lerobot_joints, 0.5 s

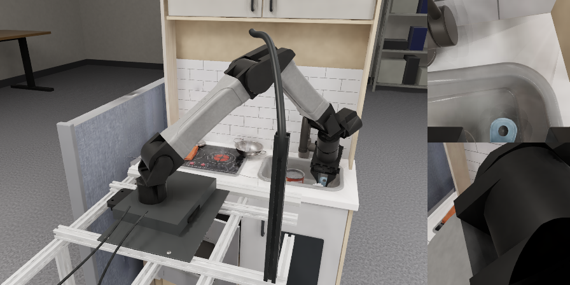R joints -47 144 100 -19 -23 -33, 394 -352 40, 57 -4 -82, -13 -99 -5, 19. Camera -578 -332 554, 87 29 -39, 32 -95 0
{"j1.pos": -46.6, "j2.pos": 143.7, "j3.pos": 99.9, "j4.pos": -19.2, "j5.pos": -23.0, "j6.pos": -32.6, "grip.pos": 26}

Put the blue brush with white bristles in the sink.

{"j1.pos": -46.1, "j2.pos": 146.6, "j3.pos": 102.8, "j4.pos": -22.8, "j5.pos": -21.4, "j6.pos": -34.9, "grip.pos": 0}
